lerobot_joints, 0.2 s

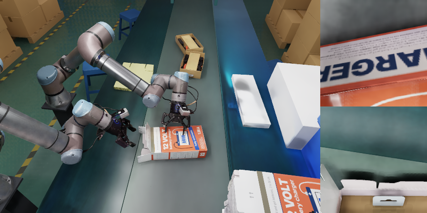R joints 109 -65 121 -189 -96 7, 581 9 107, 68 13 -73, -19 98 0, 88. L joints 77 -40 69 -128 -129 76, 771 90 71, -3 -64 -77, 100 -4 0, 87. Camera 789 -594 961, -10 70 -71, 99 14 0
{"right_j1.pos": 108.9, "right_j2.pos": -65.2, "right_j3.pos": 121.2, "right_j4.pos": -188.7, "right_j5.pos": -95.6, "right_j6.pos": 6.8, "right_grip.pos": 100, "left_j1.pos": 76.9, "left_j2.pos": -40.0, "left_j3.pos": 68.7, "left_j4.pos": -127.7, "left_j5.pos": -128.6, "left_j6.pos": 76.4, "left_grip.pos": 100}

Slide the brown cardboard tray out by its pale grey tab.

{"right_j1.pos": 111.3, "right_j2.pos": -62.5, "right_j3.pos": 118.9, "right_j4.pos": -189.3, "right_j5.pos": -97.5, "right_j6.pos": 8.7, "right_grip.pos": 100, "left_j1.pos": 76.9, "left_j2.pos": -40.0, "left_j3.pos": 68.7, "left_j4.pos": -127.7, "left_j5.pos": -128.6, "left_j6.pos": 76.4, "left_grip.pos": 100}
